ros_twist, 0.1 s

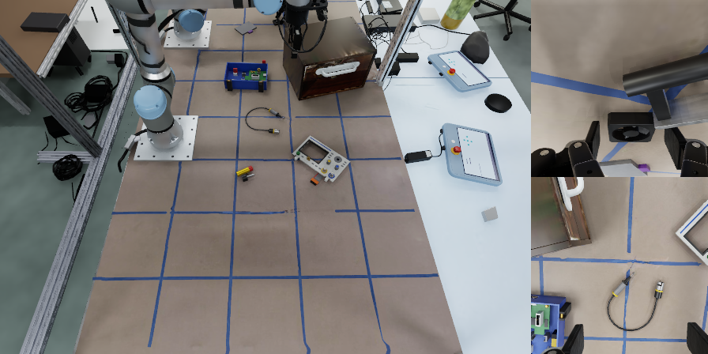R 538 -232 342, -3 -2 -100, 5 -100 2, 88. L 523 493 17, -58 -21 -79, 33 -95 0, 60. Camera 436 -1136 1006, 0 49 -87, 100 -1 0

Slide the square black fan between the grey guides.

right_twist: {linear: {x: 0.000, y: 0.000, z: 0.000}, angular: {x: 0.00, y: 0.00, z: 0.00}}
right_gripper: {position: 0.088}
left_twist: {linear: {x: 0.000, y: 0.000, z: 0.000}, angular: {x: 0.00, y: 0.00, z: 0.00}}
left_gripper: {position: 0.056}
